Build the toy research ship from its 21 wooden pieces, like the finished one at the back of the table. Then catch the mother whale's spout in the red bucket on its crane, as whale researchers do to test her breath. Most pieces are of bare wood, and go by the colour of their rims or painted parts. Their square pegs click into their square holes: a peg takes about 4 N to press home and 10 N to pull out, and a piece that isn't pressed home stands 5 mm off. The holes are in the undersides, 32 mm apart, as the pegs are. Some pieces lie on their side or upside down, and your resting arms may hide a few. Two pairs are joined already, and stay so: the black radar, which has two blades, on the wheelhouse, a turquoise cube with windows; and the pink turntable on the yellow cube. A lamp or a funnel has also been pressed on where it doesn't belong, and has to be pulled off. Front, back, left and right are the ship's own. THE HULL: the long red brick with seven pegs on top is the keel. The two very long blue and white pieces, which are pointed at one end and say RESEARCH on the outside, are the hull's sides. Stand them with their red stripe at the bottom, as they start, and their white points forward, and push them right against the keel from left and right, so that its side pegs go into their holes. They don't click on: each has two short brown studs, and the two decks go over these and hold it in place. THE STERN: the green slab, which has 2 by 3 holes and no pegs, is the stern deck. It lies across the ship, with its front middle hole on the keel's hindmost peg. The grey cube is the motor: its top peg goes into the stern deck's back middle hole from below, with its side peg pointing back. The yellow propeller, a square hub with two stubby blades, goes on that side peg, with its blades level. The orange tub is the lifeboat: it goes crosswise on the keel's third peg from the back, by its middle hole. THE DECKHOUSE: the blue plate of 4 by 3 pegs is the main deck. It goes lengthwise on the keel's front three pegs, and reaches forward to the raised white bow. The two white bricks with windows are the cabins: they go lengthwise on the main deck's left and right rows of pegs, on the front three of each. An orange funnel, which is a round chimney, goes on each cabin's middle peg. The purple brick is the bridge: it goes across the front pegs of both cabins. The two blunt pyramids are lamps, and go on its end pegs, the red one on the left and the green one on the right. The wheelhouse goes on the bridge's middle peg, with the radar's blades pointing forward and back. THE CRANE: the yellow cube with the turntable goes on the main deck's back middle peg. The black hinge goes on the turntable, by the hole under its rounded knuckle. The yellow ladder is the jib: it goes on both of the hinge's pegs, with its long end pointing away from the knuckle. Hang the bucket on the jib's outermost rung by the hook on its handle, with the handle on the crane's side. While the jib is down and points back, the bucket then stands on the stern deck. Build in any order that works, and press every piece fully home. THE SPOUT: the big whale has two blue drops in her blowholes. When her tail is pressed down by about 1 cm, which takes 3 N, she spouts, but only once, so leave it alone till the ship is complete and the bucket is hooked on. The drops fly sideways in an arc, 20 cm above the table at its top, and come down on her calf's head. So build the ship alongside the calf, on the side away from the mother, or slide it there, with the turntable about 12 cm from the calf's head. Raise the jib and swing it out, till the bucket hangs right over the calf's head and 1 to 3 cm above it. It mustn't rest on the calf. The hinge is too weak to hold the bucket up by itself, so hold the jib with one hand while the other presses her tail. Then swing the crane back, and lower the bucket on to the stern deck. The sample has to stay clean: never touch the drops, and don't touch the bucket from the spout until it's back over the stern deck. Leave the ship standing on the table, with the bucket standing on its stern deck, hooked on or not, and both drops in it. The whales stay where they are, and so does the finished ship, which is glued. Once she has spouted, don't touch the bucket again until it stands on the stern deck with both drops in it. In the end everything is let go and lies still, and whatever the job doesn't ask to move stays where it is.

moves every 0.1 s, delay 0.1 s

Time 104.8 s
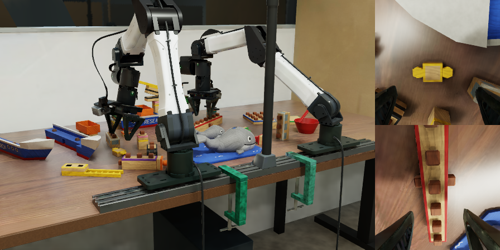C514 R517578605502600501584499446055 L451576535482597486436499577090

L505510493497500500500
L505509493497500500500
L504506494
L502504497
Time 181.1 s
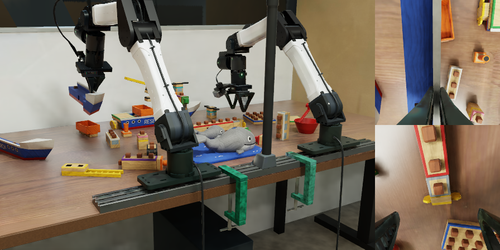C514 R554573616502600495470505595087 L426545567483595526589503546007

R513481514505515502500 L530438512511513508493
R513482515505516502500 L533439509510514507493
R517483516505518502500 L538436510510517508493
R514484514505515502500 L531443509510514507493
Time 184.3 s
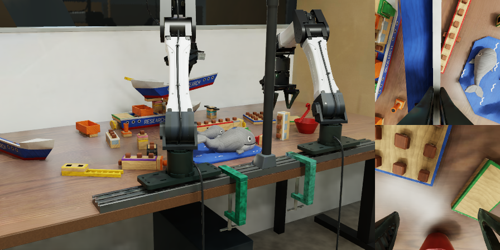C514 R597576629500600498587501549087 L501543586514594530572512431007

R517491504503515501500 L530522490496512498493
R517490504503515501500 L530524489496513498493
R517491504503516501500 L529526488496513498493
R521492504503518500500 L533532485495514498493
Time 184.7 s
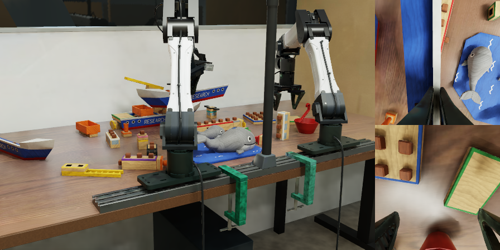C514 R602576629500600498593501537087 L507552585516596524564509424007

R517492503503515500500 L529524486495512498493
R518494503503516500500 L527526485495512498493
R519496502504517500500 L525527486496512498493
R522496502504518500500 L526530484496512498493
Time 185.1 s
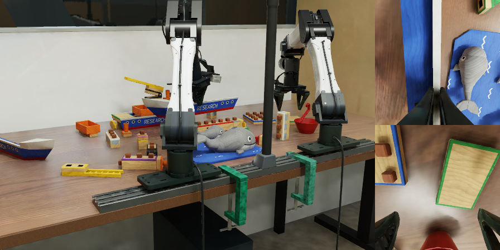C514 R607578629500600499598501521087 L514563582518597518555505417007

R518494502503514500500 L522521485496509498493
R513498503503511500500 L518519488497507497493
R510503504504509500500 L514516493499505497493
R510506502503508500500 L512517493499504497493
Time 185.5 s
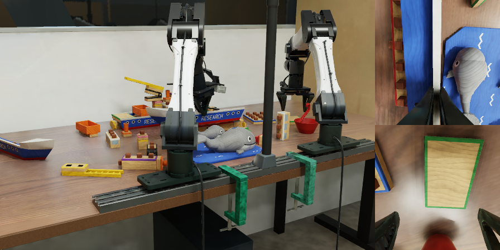C514 R610580629500600500599500510087 L517570581519597515551504414007

R510505501502507500500 L511517491498504498493
R508500502502505500500 L511514491498504498493
R507498502501504500500 L510514490497504498493
R506497502501503500500 L509516489497503499493
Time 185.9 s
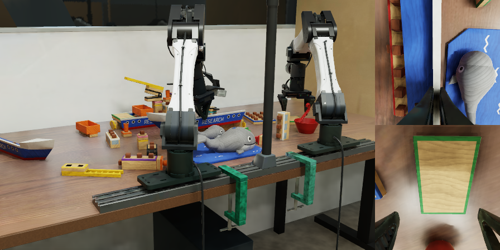C514 R611582629500600500600500506087 L517573581520597516550504413007

R506497502501503500500 L509518489496503499493
R506497502501503500500 L507519489495503500493
R506497502501503500500 L506520489495502500493
R505497502 L506519488495502500493
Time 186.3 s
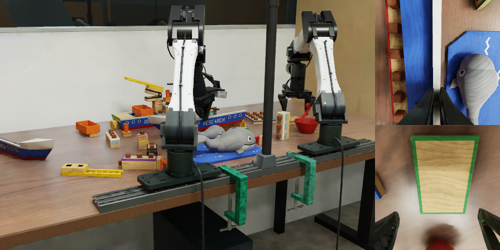C514 R612582629500600500600500505087 L518575582522596517549504413007

R502497502 L506518487495502501493
R500497502 L505517486495502501493
R500497502 L505517486495502501493
R500497502 L505517486495502501493
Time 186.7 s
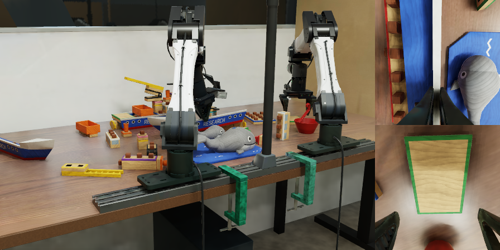C514 R613582629500600500600500503087 L518575582522596517549505413007

R500497502 L505517486495502501493
R500497502 L505516486494502501493
R500497502 L505516486494502501493
R500497502 L505516486495502501493
R500497502 L505516487495502501493
R500497502 L504513487495501501493
R500497502 L504513488495501501493
R500498502 L504513488495501501493
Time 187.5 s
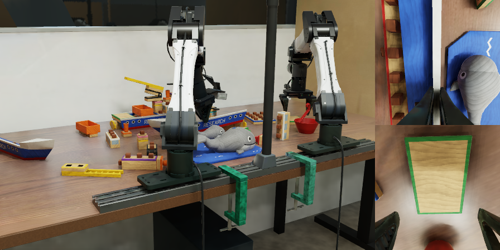C514 R613582629500600501600500503087 L518576582522596517548505413007

R500498501 L504513488495501501493
L504513488495501501493
L504513488495501501493
L504513488495501501493
L505504492496501501493
L506496496498502501493
L507496495
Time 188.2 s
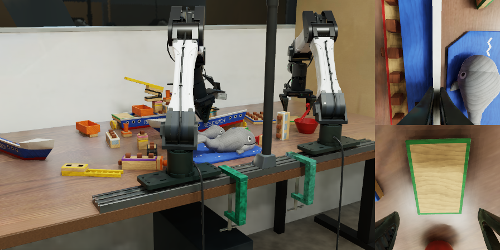C514 R613581629500600501600500503087 L518576582522596517548505413007

L508496495
L507496495
L505495497
L504496498
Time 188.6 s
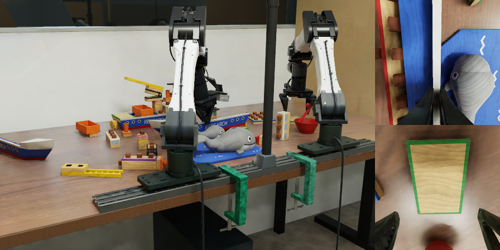C514 R613581629500600501600500503087 L520578579521597513547502412007

L504495501
L503497502
L503499502
L502497502
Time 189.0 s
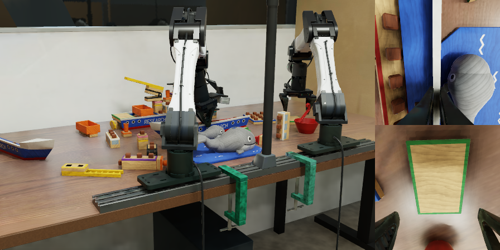C514 R613581629500600501600500503087 L520579579521597513546502411007

L503498502
L504499502
L504499501
L504499501
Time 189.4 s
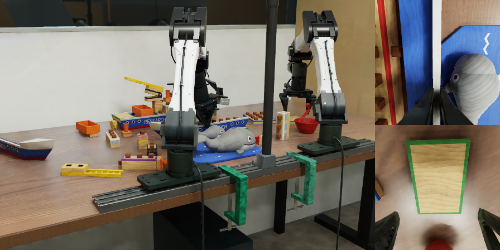C514 R613581629500600501600500503087 L520580579520597515547504412007

L504498500
L504498500
L504498500
L504498500
L504498500
L504498500
L502499502499500499493
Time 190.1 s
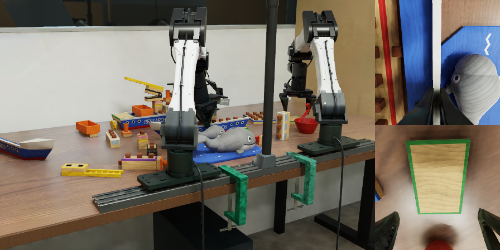C514 R613581629500600501600500503087 L520580579520597515547504412007

L501499504498501499493
L500499505
L501499507498501499493
L501499507498501499493
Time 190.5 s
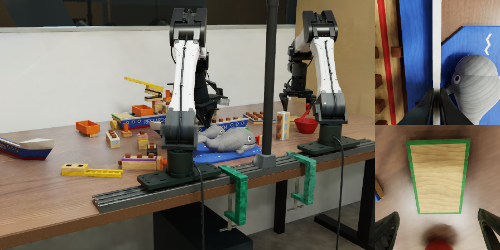C514 R613581629500600501600500503087 L520580580519597513547502412007

L501500507
L501500507
L502499506
L502499506
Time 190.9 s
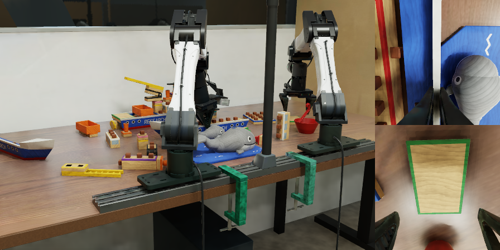C514 R613581629500600501600500503087 L520581580519597512547501412007

L501499506
L501499506
L501499505
L501500503
hold
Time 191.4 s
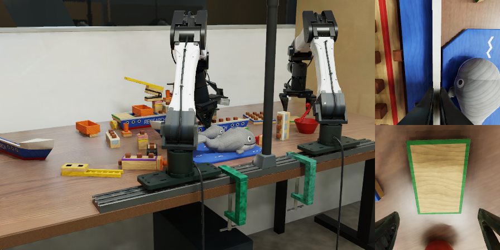C514 R613581629500600501600500503087 L520581581520597512547501411007

hold
hold
L499496501
L498493501500501500493
L498493501
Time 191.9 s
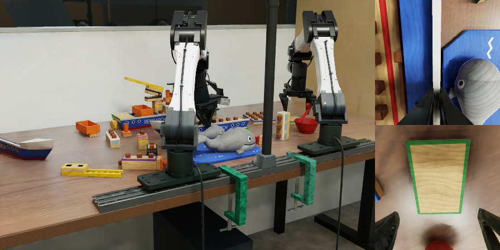C514 R613581629500600501600500503087 L520581581520597511546501411007

L497494502
L496494503
L495494505
L494494506
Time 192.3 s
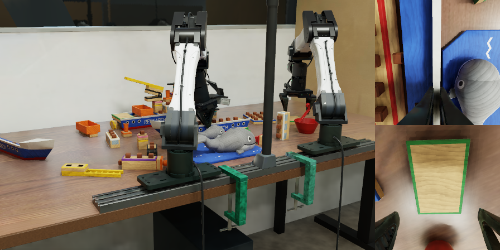C514 R613581629500600501600500503087 L520580581521597510545500411007

L493494508
L492494508
L491494508
L490494508
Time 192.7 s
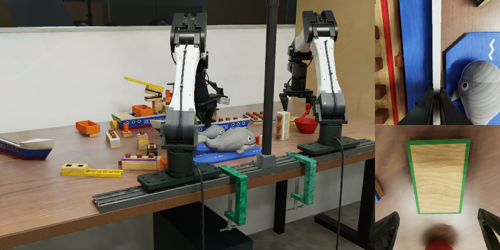C514 R613581629500600501600500503087 L520580583522597510544499410007

L490494508
L490494507
L491494505
L491494503
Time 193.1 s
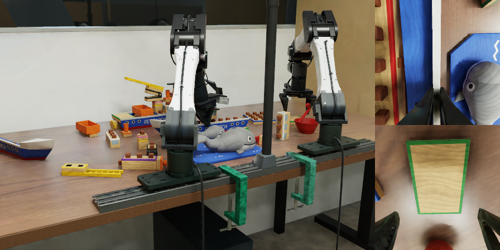C514 R613581629500600501600500503087 L520580584522597510544499410007

L491494503
L492494503
L492494503
L494494502
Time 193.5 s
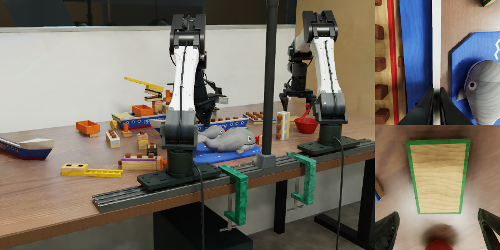C514 R613581629500600501600500503087 L519580585522597510544499410007

L496495502
L497495502
L498495502
L498495502
L499495502
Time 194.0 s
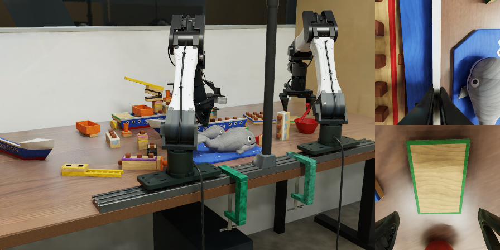C514 R613581629500600501600500503087 L518580585522597510544499410007

L499495501
L499495501
L500496501
L500496501
L500496501
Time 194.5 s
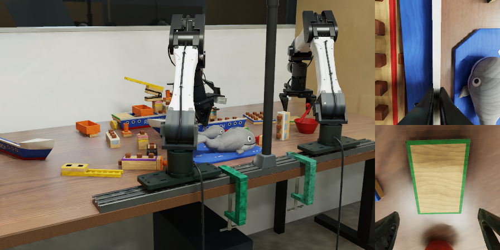C514 R613581629500600501600500503087 L518580585521597510545500411007

L500496500
L500496500
L500497500
L501497500
L501497500
L501497500
L501497500
L501497500
L501497500
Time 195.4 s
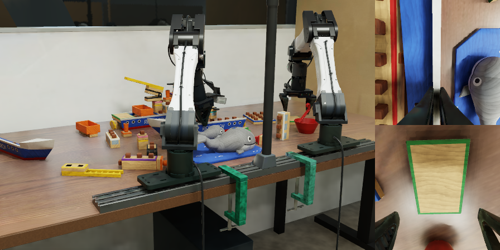C514 R613581629500600501600500503087 L518580585520597511545500411007

L501498500
L502498500
L502499499
L502499499
L499498499500504499493
L496498498500507499493
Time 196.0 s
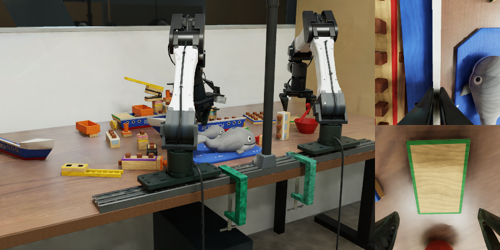C514 R613581629500600501600500503087 L517579585520597511546501411007

L495499499500509499493
L494499502501510498493
L496500503501507498493
L498501503501505498493
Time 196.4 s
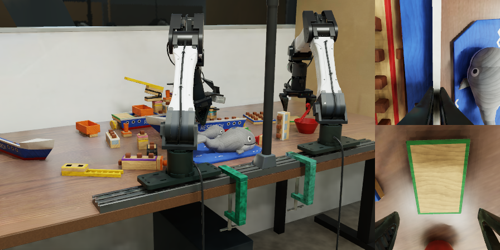C514 R613581629500600501600500503087 L516579584520598509540501408007

L501503502500504498493
L501503502500503497493
L501503502499502497493
L501504501499502497493
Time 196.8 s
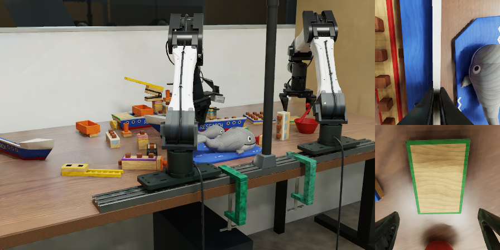C514 R613581629500600501600500503087 L516578585520597510538502407007

L500505501
L500507500
L501508500
L501508499
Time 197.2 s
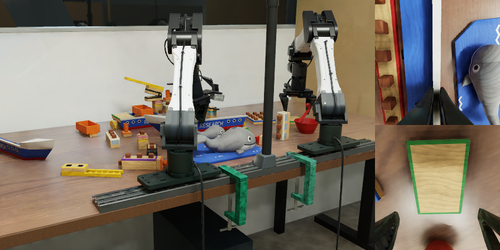C514 R613581629500600501600500503087 L515577586522597511536502407007

L501509499
L501509498
L501507498
L500504498
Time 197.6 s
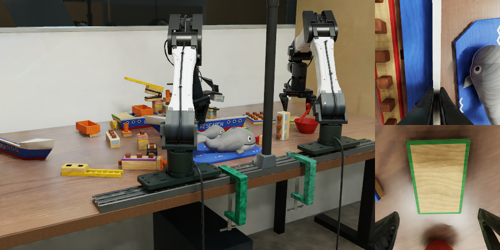C514 R613581629500600501600500503087 L516579585523597509536500407007

hold
hold
hold
L500500500
L501499501500500499493
hold
L501500501
L501501501
L501501501
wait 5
L500498501
L500499501
L500500501
hold
L500501501
hold
hold
hold
hold
L500499501
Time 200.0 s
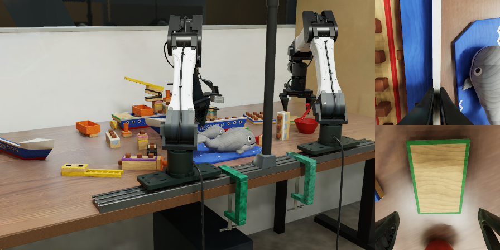C514 R613581629500600501600500503087 L516579585524597509536499407007

L500498500
L500499500
L500500500
L500501500
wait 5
L500500500
L500498500
L501499500
L501499501
L501500501
hold
hold
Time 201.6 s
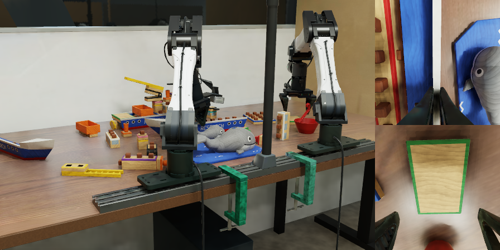C514 R613581629500600501600500503087 L516580586524597509536499407007

hold
hold
hold
hold
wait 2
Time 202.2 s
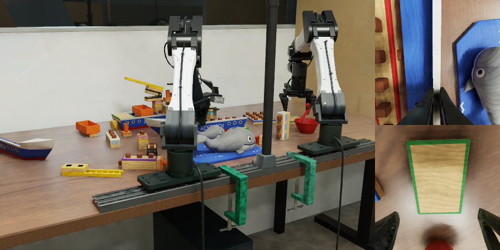C514 R613581629500600501600500503087 L516580586524597509536500407007

hold
hold
hold
L500499499
L500498499
L500499499
L500499500
L500500500
hold
hold
hold
hold
hold
L500499499
L501498499
hold
L501499500
L501500500
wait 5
L501501499
L502502499500500502493
L502503498
L502503499
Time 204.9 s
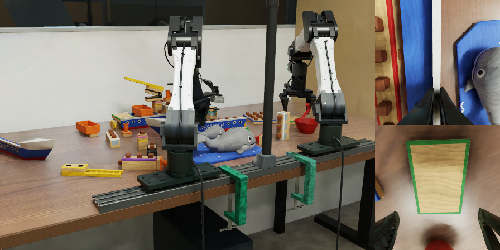C514 R613581629500600501600500503087 L516580586523597509537500407007

L501504499
L501504499
L501504498
L501504498
